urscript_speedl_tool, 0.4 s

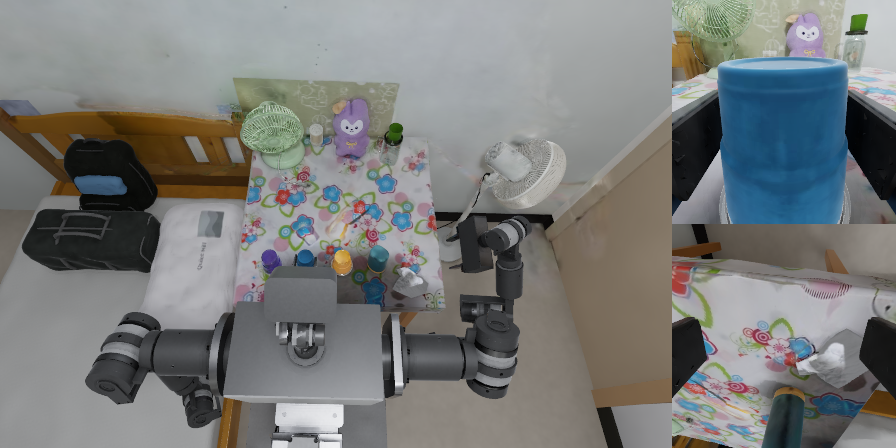R 404 1092 484, -25 95 18, 2 19 -98, 85. L -84 1151 482, 14 0 99, 99 1 -14, 60. Camera 1212, 2 88 48, 100 -2 0

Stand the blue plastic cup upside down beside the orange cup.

speedl(in_tool([0.000, 0.000, 0.000, 0.00, 0.00, 0.00]), a=5) # right
rq_move(0) # right
speedl(in_tool([-0.008, -0.003, 0.002, -0.01, 0.00, 0.00]), a=5) # left
rq_move(84) # left
